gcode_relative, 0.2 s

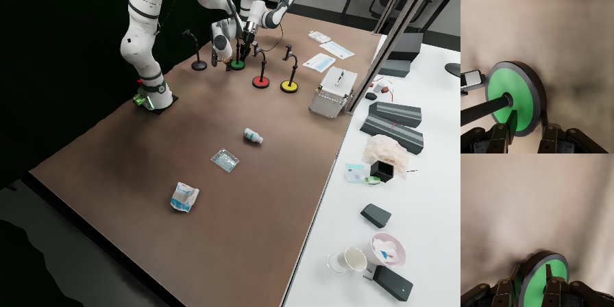R 160 7 35, -22 66 -72, -32 65 69, 33. L 199 111 33, 1 -55 -83, 2 83 -55, 33. Camera 816 -1084 765, -29 49 -82, 85 52 1

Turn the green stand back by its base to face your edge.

T1 G91 G1 X-5.5 Y3.0 Z-0.3 A0.0 B0.0 C0.0 S32.2
T2 G91 G1 X7.0 Y-3.5 Z-2.1 A-0.2 B0.0 C0.0 S31.8
